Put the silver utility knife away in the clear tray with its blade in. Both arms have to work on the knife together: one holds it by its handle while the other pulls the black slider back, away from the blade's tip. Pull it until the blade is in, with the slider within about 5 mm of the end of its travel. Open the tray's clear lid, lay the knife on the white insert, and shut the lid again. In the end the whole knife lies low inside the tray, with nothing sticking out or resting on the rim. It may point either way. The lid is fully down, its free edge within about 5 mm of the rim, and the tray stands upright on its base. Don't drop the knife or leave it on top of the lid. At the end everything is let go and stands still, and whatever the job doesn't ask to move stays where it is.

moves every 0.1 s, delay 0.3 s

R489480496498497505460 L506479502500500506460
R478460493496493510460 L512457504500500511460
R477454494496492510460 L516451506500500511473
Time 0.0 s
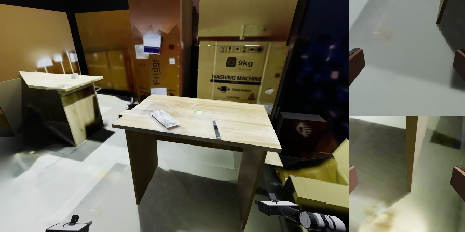C526 R616697400498567574600502501074e622662262 L383711383499567574600503498075e378665243 E500526

R477454494496493510465 L516451506500500512490
R477452495496493511483 L516450507501501512500
R477453494496493511500 L515451506501501512500
R477453494496493510500 L515451506501500512500
R476453494496493511500 L516451506500500512500
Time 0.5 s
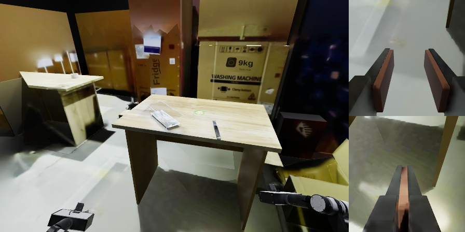C526 R603674395473571565596523514000e624658271 L390687384484566573596526498025e388665252 E500526

R476452497496493511500 L516451506500501512500
R476453498496493511500 L515450507501501512500e506491535
R476453499496493511500 L515451506501500512500e503489538
R476452500496492511500 L516450507501501512500
R476452502496493511500 L515450507500501512500
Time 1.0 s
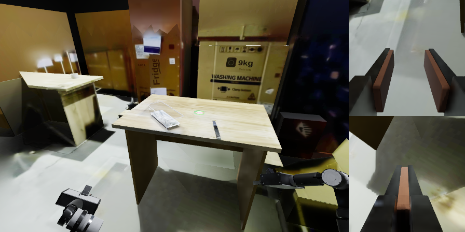C526 R590651392452569555588542523000e624652286 L397663386470561573588547497025e397662265 E500526

R476452503496493511500 L515450507500500512500
R475453504495492511500 L516451506501500512500e503479542
R475453505495493511500 L515450506501501512500e499476544
R476452506496493511500 L514449507501501512500
R476452508496492511500 L515449506501500512500
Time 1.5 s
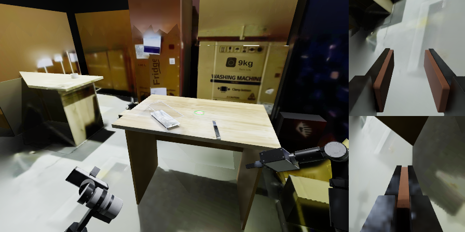C526 R577625392431561540572563530000e619640304 L405637389456553573575566497025e403654285 E500526

R476453508495492511500 L515450505500500512500
R476452508496493511500 L515450506500500512500e502466540
R478451508495492512500 L515450506500500512500e499463540
R479451507494491513500 L514449506501501513500
R481451506496493511500 L515450505501501513500
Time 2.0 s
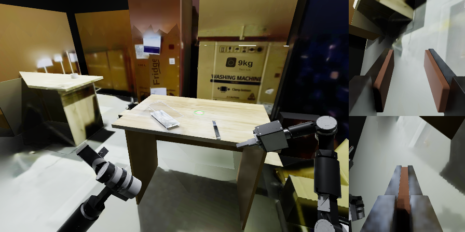C526 R564600395415547523552579532000e612623320 L412610391445542573557582496025e407640305 E500526

R483452506496494509500 L515450505500500512500
R486451505498496505500 L515450505500500512500
R488451502501501503500 L515450505501500512500
R494472502500500499500 L508471503501500507500e498470507
R498485501500498498500e510477500 L501491501e493483497
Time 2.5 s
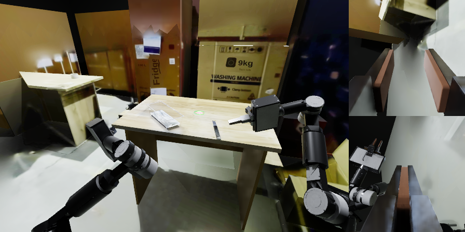C526 R553573399405530508531590530000e606604331 L420583394437527573535593495025e411622321 E500526

R500485501 L499498500
R500484501
R500485500
R500485500
R499485500
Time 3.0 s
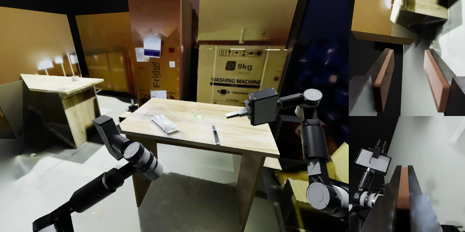C525 R553571399405529508531590530000e610603331 L425584396436521574527596496025e412621324 E500526

R499485500
R499487500
R500489500
R500490500
R500490500 Le503498492
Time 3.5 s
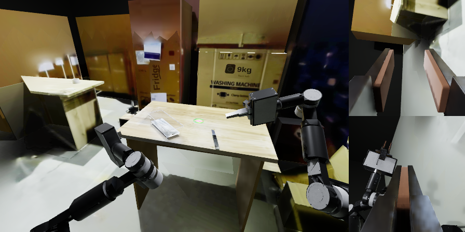C526 R552573397405529508530590530000e609605330 L425593393436521574527596496025e410628318 E500526

R500491500 Le505500493
R500491500
R500492500
R500493500
R500494500
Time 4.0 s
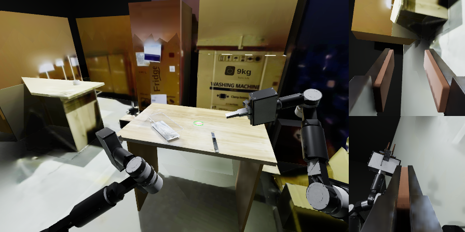C526 R551572397405529508530590530000e608605330 L423598394436521574527596496025e409631316 E500526

R500494500
R500495500
R500494500
R500496500
R500496500 Le504500495
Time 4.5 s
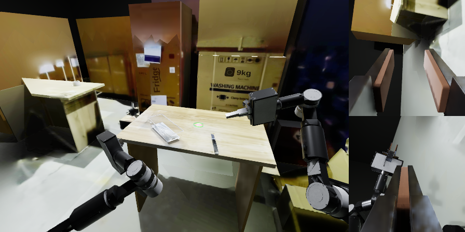C526 R549566399405529507530590531000e606599332 L421595395435521573527596496025e407627315 E500526

R500496500 Le505501495
R500496500
R500497500
R500498500
R500497500
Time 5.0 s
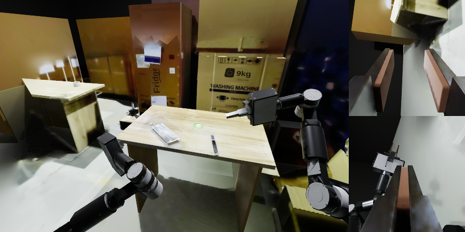C525 R550573398405529508530590530000e607605331 L423603395436521574527596496025e409635314 E500526

R500496500
R500496500
R500496500
R500498500
R500497500
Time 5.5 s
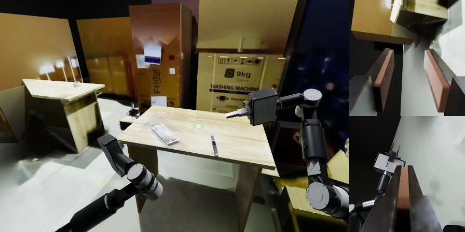C526 R548571397405529508530590530000e605603329 L421602393436521573527596496025e407634311 E500526

R500496500
R500497500
hold
hold
hold
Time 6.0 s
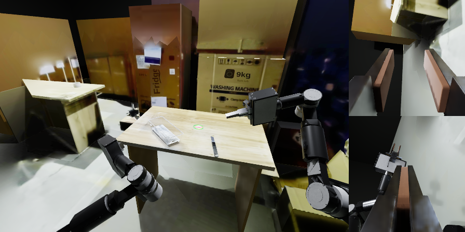C526 R548571397405529508530590530000e606604330 L421604393436521573527596496025e407635311 E500526

hold
B503496498
B506492496
B509488495
B511485494
B512484494
B512484494
B512484494
B512484493
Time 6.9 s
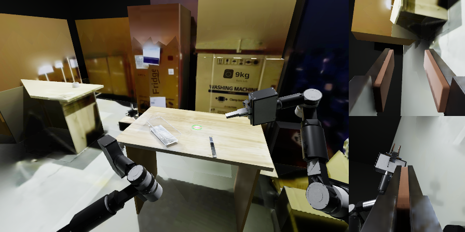C526 R552574399405529507530590531000e609606332 L425606395435521573527596496025e410638312 E500526

B512484493
B512484493
B512484493
B512484494
B512484494
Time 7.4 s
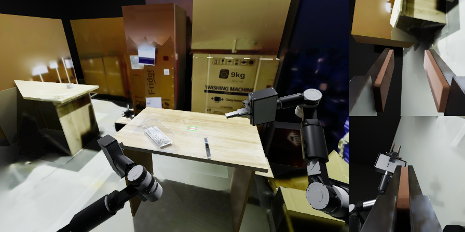C526 R552572399405529508530590530000e609605332 L425605395436521574527596496025e410636313 E500526

B512484494
B512484494
B512484493
B512484493
B512484493
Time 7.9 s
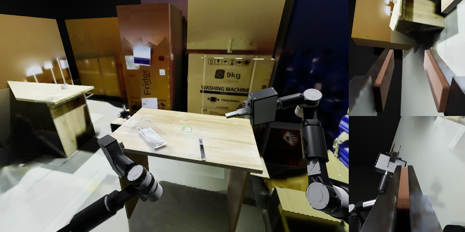C526 R552571399405529508530590530000e609604332 L425604395436521573527596496025e410635313 E500526

B512484493
B512484494
B512484494
B512484494
B513484494
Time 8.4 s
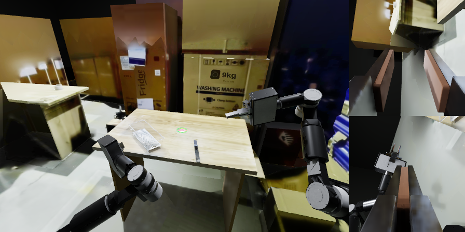C526 R551573398405529509531590530000e608606331 L424606396436521574527596496025e408637314 E500526

B513484493
B513484493
B512484493
B512484493
B512484494
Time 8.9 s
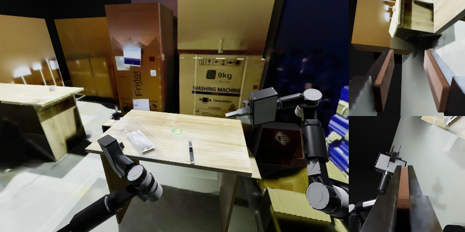C526 R551572397405529508530590530000e608605329 L424605393436521574527596496025e409636311 E500526

B512484494
B512484494
B512484494
B512484493
B512484493
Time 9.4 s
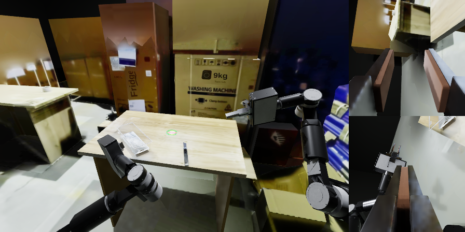C526 R553572404405529507530590531000e611604337 L426604399435521573527596496025e412636317 E500526

B512484493
B512484493
B512484494
B512484494
B513484494
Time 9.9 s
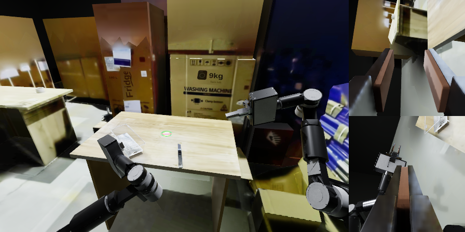C526 R552576399405529508530590530000e609609332 L424609395435521573527596496025e410640313 E500526

B513484493
B513484493
B512484494
B512484494
B512484493
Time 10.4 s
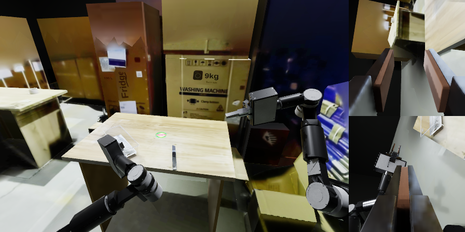C525 R555574395405529509531590530000e612607327 L428607393437521574527596495025e412638311 E500526

B512484493
B512484493
B512484494
B512484494
B512484494
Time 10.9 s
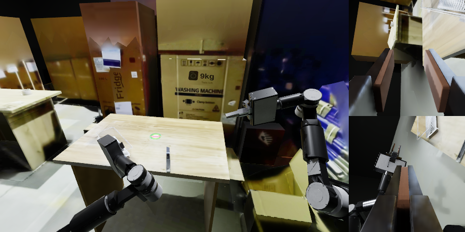C526 R552575398405529507530590531000e609607331 L425607393435521573527596496025e410639311 E500526

B512484494
B512484493
B512484493
B513484493
B513484493
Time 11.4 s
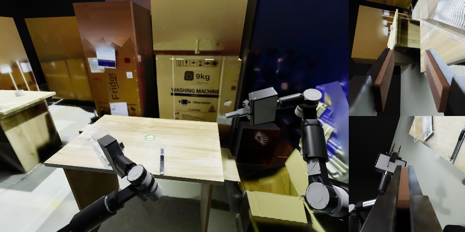C526 R551572399405529507530590531000e609605332 L424605395435521573527596496025e410637313 E500526

B513484494
B512484494
B512484493
B512484494
B512484493
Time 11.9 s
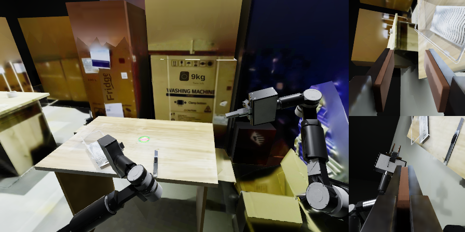C526 R547574397405529508530590531000e604606330 L419606393435521573527596496025e405638310 E500526

B509488495
B506492497
B504496498
hold
hold
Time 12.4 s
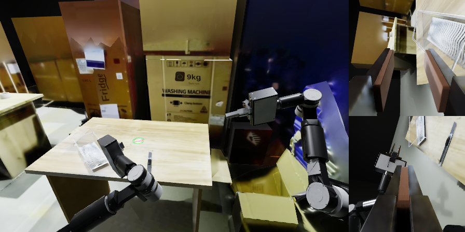C526 R551572398405529507530590531000e608605331 L424605393435521573527596496025e409636311 E500526

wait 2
L497514507e494504497
L488549522e479515490
L479576529e468521484
L479565519499500500500e473517486
L489528506e487508493
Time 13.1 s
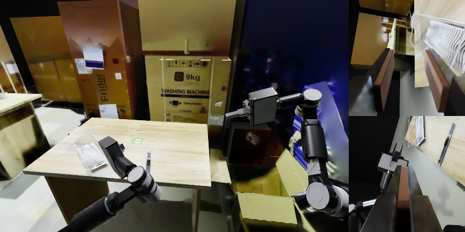C526 R552571399405529508530590530000e609604332 L423610398436521574527596496025e408636312 E500526

L498504500
hold
hold
hold
L496500505
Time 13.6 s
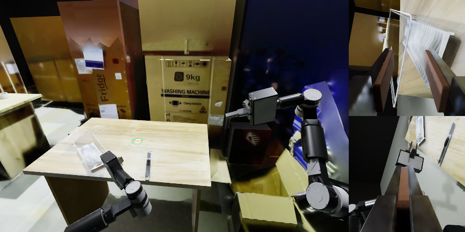C526 R552571399405529508530590531000e609604332 L417630405436522574528596496025e399642307 E500526

L492500509
L490499510
L493499508
L497493503e505501498
L499487500e507501498
L498488500
L496487500
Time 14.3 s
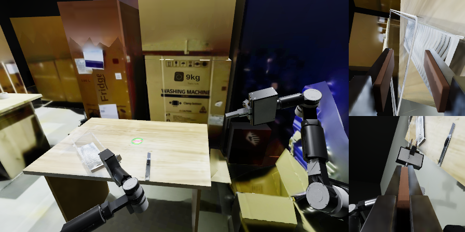C526 R552571399405529508530590531000e609604332 L414629408436522574527596496025e398641308 E500526

L495486499505498494500
L494486498510496488500
L493487497512496487500
L493488496512497488500
L493490495509497487500
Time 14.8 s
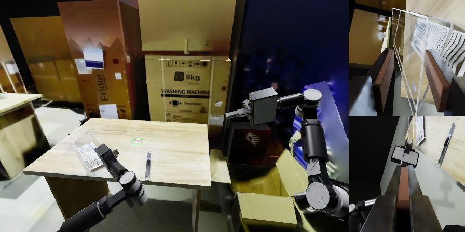C526 R552571399405529508530590531000e609604332 L412622408436522573536593504025e399641308 E500526

L493491495507496485500
L493491494507496485500
L493491494507496486500e499497503
L492492494506496486500e497496504
L492491494506496486500
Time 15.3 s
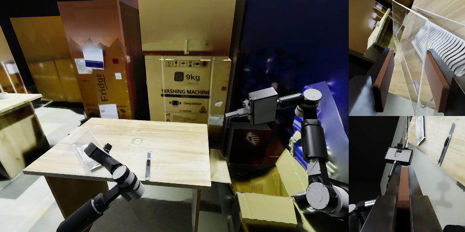C526 R552571399405529508530590531000e609604332 L408616405437526573558578523025e401642307 E500526

L492493493507495486500
L492494492507495486500
L492495491506495486500e498498502
L492496492506494486500e496496504
L491495492507494486500
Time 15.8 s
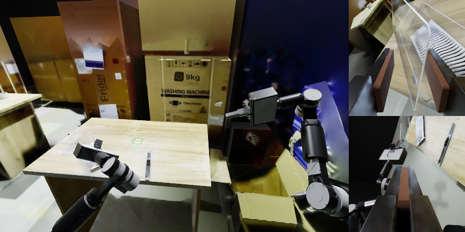C526 R552571399405529508530590531000e609604332 L404613402438533571573558536025e402642307 E500526

L491496491507494486500
L491498491506494487500
L491498491506494487500e497498503
L492499491506493486500e494497504
L492499492506493487500
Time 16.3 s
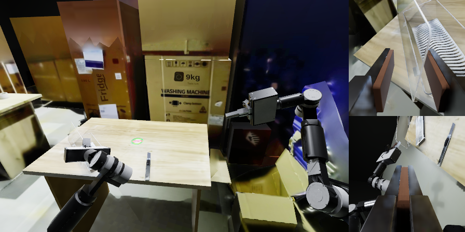C526 R552571399405529508530590531000e609604332 L399611397440541569580531551025e404642307 E500526

L491500491506493487500
L491501490506492486500
L492503491505492487500e496499502
L492503491505492487500e492498503
L499487491504496493515
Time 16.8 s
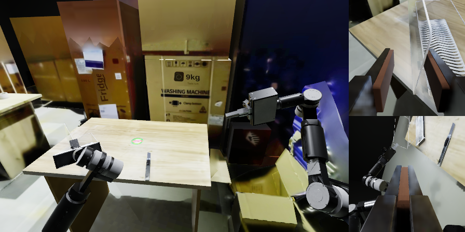C526 R552571399405529508530590531000e609604332 L394611391443550566576500565025e405641307 E500526

L507474491501500499515
L509469491500500500505
L509469491e498476523
L505482496e492485515
L500493501
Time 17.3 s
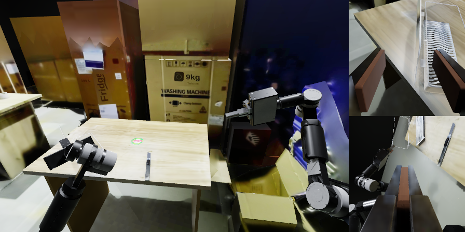C526 R552571399405529508530590531000e609604332 L394605387445553564571489570040e406638310 E500526

hold
hold
L504499503500502500500e500499501
L515500510499505500500e501497502
L528502517498509501500e502493505
L541504523497513501500e502491507
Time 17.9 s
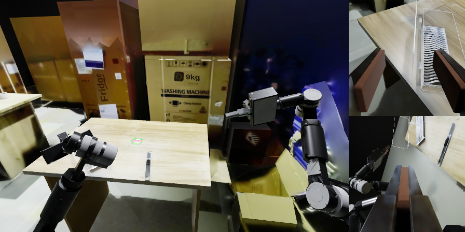C526 R552571399405529508530590531000e609604332 L396599385445553564571489570040e406632316 E500526

L552507525495516500500e503488509
L560511524494518500500e504486510
L565515521493519500500e504486510
L566519516491519500500e505484510
L564522509491517499500e505484510
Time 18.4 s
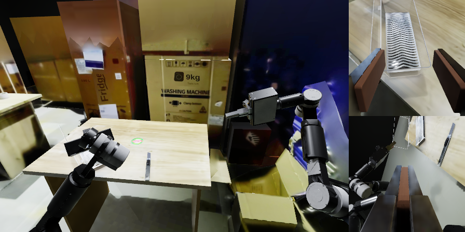C526 R552571399405529508530590531000e609604332 L418602396461558572586494551040e407628319 E500526

L560524503490515499500e504484510
L553525498490514500500e505484509
L544523495491511499500e504487507
L535520493491508499500e504488506
L525514494493506500500e503491505
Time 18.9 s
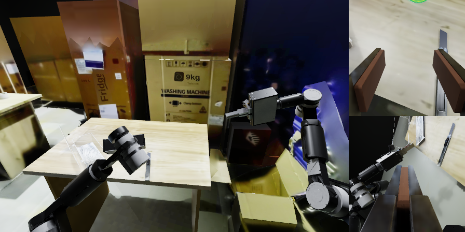C526 R552571399405529508530590531000e609604332 L453615401487571569598499521040e409620324 E500526

L513507496497503500500e501495502
L504502498e500499501
hold
hold
hold
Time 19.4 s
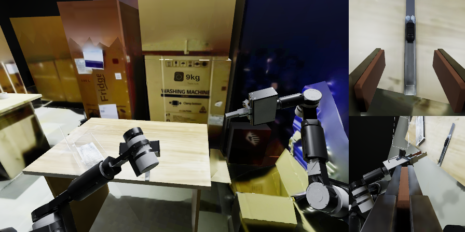C526 R552571399405529508530590531000e609604332 L468623398495579561600499509040e411617326 E500526

hold
L501513499e500510494
L504543494e502533478
L505563488e503548466
L503551487499501500500e502538470
L501522493e501516486
L500505498
hold
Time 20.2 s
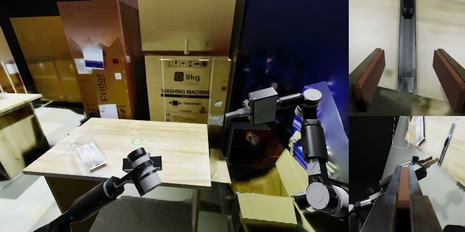C526 R552571399405529508530590531000e609604332 L469643395496579562600499508040e411628318 E500526

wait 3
L501501501
L501502501
L500502501
hold
L500501500
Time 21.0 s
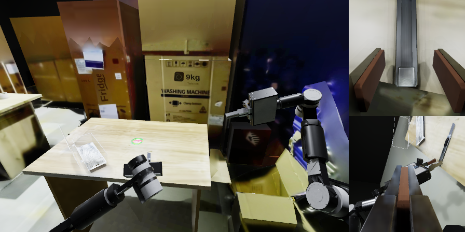C526 R552571399405529508530590531000e609604332 L470645395496579562600499508040e412632315 E500526

L500502500
L500502500
L500502500
L500502500
hold
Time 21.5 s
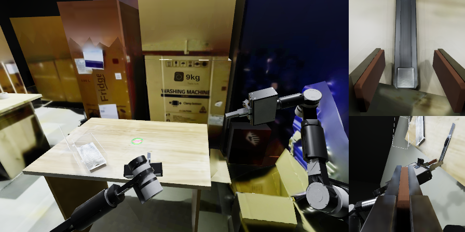C526 R552571399405529508530590531000e609604332 L470646395496579561600499508040e411632315 E500526

L500501500
L500502500
L500502500
L500502500
hold
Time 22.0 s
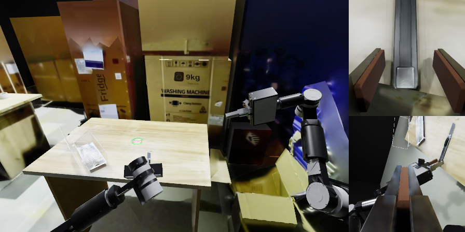C526 R552571399405529508530590531000e609604332 L470647395496579561600499508040e411632315 E500526

L500500500
hold
L500499499
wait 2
L500499500500500500460
L500499500500500500460
L500500500500500500480
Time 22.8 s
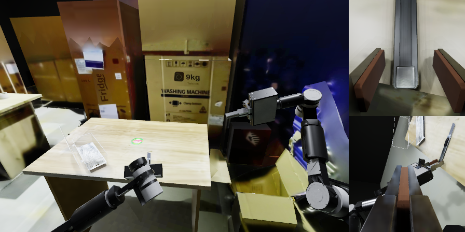C526 R552571399405529508530590531000e609604332 L470647395496579562600499508040e411633314 E500526

L500500500500500500480
L500499500500500500480
L500494500
L500490500
L500481500
L500473500
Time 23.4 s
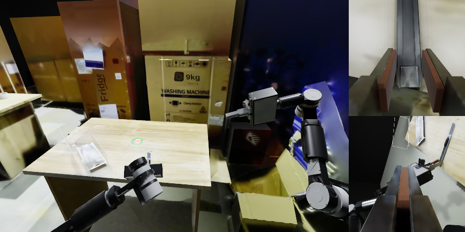C526 R552571399405529508530590531000e609604332 L470646395496579561600499508021e412632315 E500526

L501483501
L501495501
hold
hold
hold
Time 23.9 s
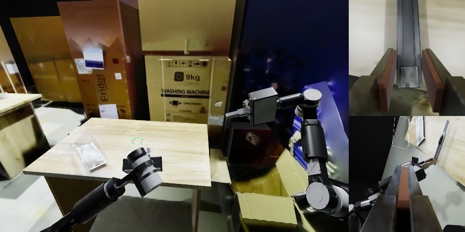C526 R552571399405529508530590531000e609604332 L470638395496579561600499508021e413628317 E500526

L501499500500502500490e499499500
L504499501499505501490e499498501
L508499502499510503490e499496503
L512497502499515504490e497494505
L515496502498518505490e497492507
L518494502498521505490e497491507
L520492501499524505490e495491508
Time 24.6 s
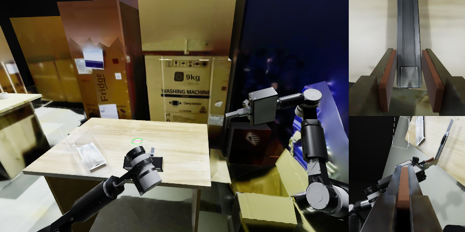C526 R552571399405529508530590531000e609604332 L474638395502580560600503492021e412627319 E500526

L521491500500526506490e494490508
L522490499501527506490e494489509
L523488498502528505490e494489508
L523486497504528504490e494489508
L522485495504526503490e493489508
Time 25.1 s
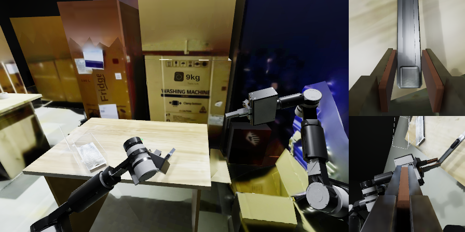C526 R552571399405529508530590531000e609604332 L485634395521582553583513446020e410622323 E500526

L520485494505525503490e494489508
L519484495506524502490e495490507
L516485494505521501490e496490506
L514486494505517501490e496491505
L511488496505514501490e497492504
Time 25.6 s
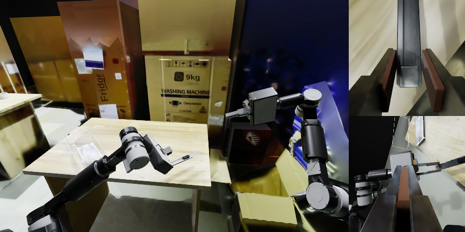C526 R552571399405529508530590531000e609604332 L498626392542579544544524414020e407617327 E500526

L508491497503510500490e498495503
L504495498502505500490e499497502
L501498499e499499501
hold
hold
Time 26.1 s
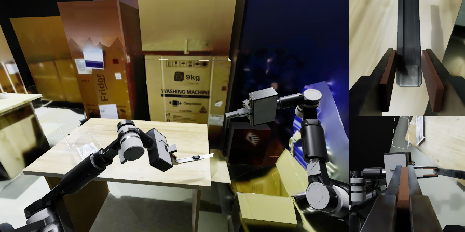C526 R552571399405529508530590531000e609605331 L503621390551577538523531408020e405613329 E500526

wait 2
R487528503e498518492
R458592503e493558471
R439637491e489582452
R452613480e491563456
R480549487e497525480
R497509497
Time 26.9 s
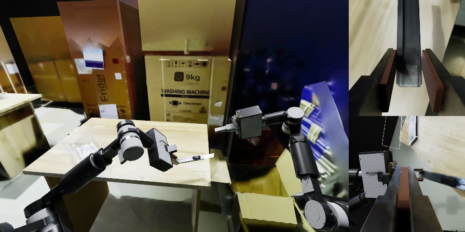C526 R540597400405529508530590531000e608617325 L503620390551577539522531408020e405613329 E500526

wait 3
R500501500
R499501501
R499502501
hold
R500502500
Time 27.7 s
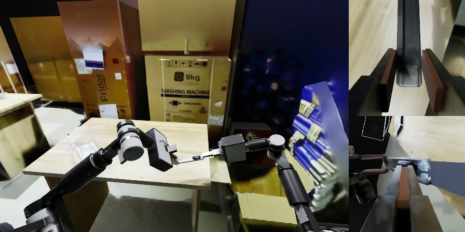C526 R531618396405529507530590530000e606632315 L503620390551577538522531408020e405613329 E500526

R500503501
hold
hold
R500501500
R499502501
